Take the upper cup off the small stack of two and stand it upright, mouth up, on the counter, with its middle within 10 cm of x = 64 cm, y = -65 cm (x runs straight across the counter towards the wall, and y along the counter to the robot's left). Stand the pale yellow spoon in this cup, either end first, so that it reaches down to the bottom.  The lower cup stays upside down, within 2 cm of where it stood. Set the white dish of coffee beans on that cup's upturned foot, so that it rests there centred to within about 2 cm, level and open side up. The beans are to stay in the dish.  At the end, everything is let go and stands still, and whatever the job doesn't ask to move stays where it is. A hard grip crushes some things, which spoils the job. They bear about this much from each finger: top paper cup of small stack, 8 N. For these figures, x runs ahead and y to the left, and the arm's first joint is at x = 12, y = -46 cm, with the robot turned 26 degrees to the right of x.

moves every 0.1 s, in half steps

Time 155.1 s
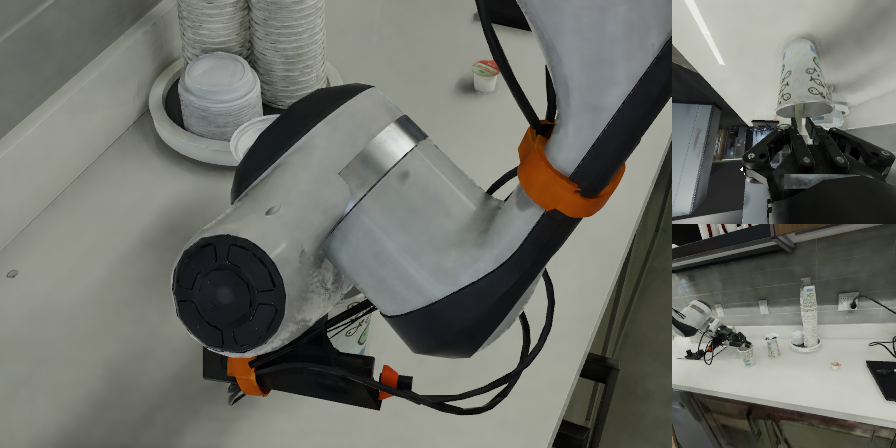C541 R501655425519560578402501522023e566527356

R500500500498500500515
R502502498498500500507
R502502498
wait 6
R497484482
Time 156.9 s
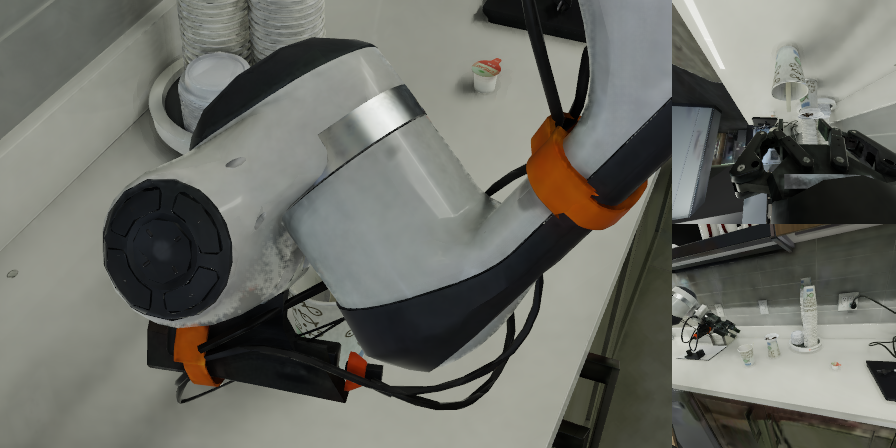C541 R494637412517562576402500522065e575522342

R523430471507502495523
R526466485505502495515
R529488493503504495507
R525494493503504493500
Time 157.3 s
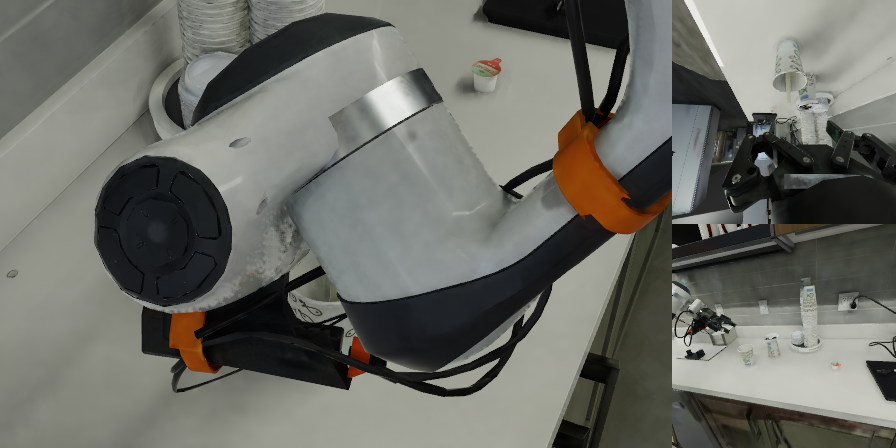C541 R495631410516561577402499521084e579520338

R521494494501504496500
R517490493
R511490494
R505490495
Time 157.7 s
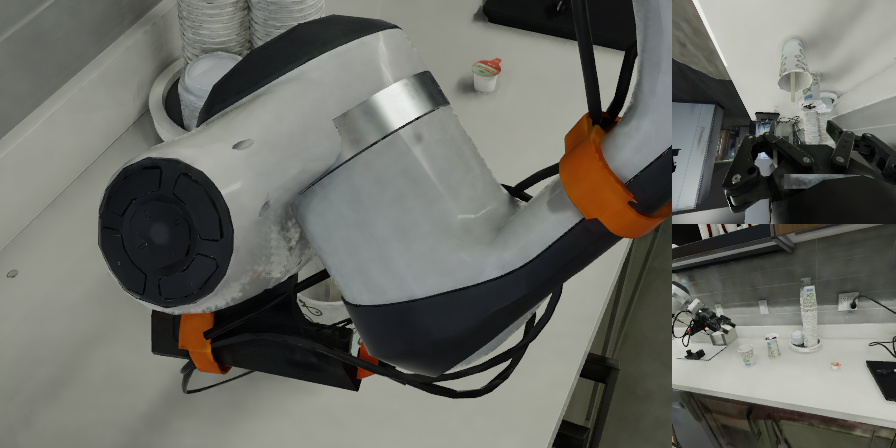C541 R497631409519561577403501523084e580520337

R501494496
hold
hold
hold
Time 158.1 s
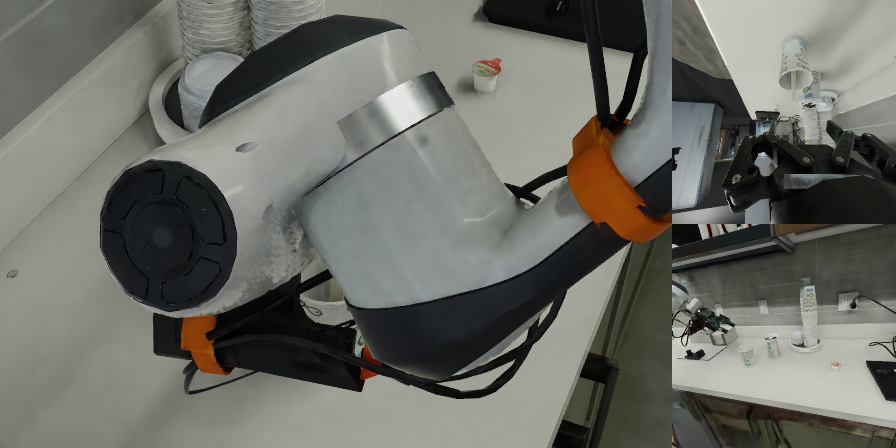C541 R497630409519560578403501523084e581520336

hold
hold
hold
hold
